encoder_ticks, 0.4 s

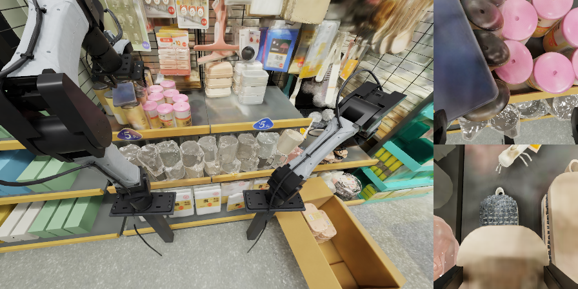R joints -61 132 85 -33 -33 -63, 294 -575 -120, 54 13 -83, 10 -99 -9, 52. L joints 11 76 98 -84 8 10, 272 262 223, 48 -4 -88, -2 -100 3, 96. Camera -246 -2 469, 69 -4 -72, -4 -100 2
1356,3546,3013,1670,1678,1337,52,2178,2912,3158,1092,2134,2164,96

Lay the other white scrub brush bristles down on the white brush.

1355,3553,2996,1676,1680,1340,12,2182,2913,3150,1093,2126,2163,96
